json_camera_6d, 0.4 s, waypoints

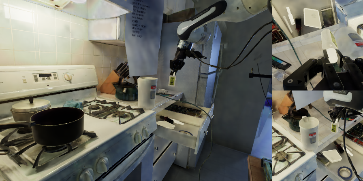R 247 -113 998, -27 86 43, -77 7 -63, 23. Camera 514, 7 -98 -21
{"arm": {"position": [0.247, -0.113, 0.998], "rotation": [0.575, 0.499, -0.649, -0.773, 0.069, -0.631], "gripper": 0.023}}

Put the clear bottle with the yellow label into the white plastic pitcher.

{"arm": {"position": [0.176, -0.183, 0.979], "rotation": [0.563, 0.483, -0.671, -0.791, 0.079, -0.607], "gripper": 0.000}}
